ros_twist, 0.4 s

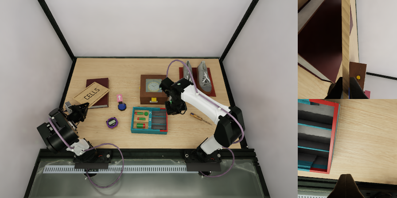R 202 -145 154, -2 -3 -100, 16 -99 3, 0. L 285 366 94, 87 -40 -28, 25 -13 96, 9. Camera -179 -1 961, 50 -1 -86, 0 -100 1

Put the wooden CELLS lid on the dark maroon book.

right_twist: {linear: {x: 0.000, y: 0.000, z: 0.000}, angular: {x: 0.00, y: 0.00, z: 0.00}}
right_gripper: {position: 0.000}
left_twist: {linear: {x: -0.012, y: 0.007, z: -0.080}, angular: {x: -0.02, y: 0.02, z: 0.01}}
left_gripper: {position: 0.032}
